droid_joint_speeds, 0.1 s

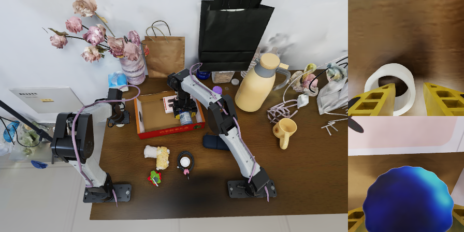R joints 35 150 138 -91 -6 25, 361 -43 40, -23 -4 -97, 15 -99 0, 58. L joints -6 102 57 -28 -2 -8, 354 278 26, 28 1 -96, 4 -100 0, 30. Camera -133 6 919, 49 1 -87, -3 -100 -2

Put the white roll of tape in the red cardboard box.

[-0.01, -0.02, -0.05, 0.05, 0.00, 0.01, 0.25, 0.00, 0.03, -0.01, 0.04, 0.00, 0.00, 0.74]
